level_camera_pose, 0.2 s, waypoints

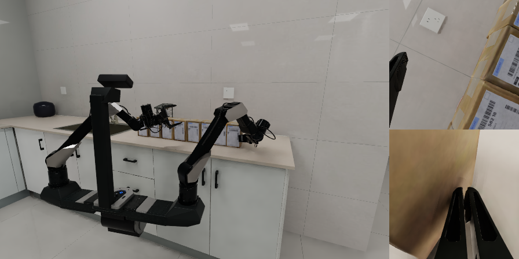R 304 323 1149, -14 32 94, 99 1 15, 0. L -104 168 1144, 89 -19 41, 33 89 -31, 105. Camera 371, 0 22 97, 100 0 0
R576581537486532594599501515000 L474542536589481541533589469105

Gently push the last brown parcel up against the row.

R576581537485531594599501515000 L474542536589481540533589470106
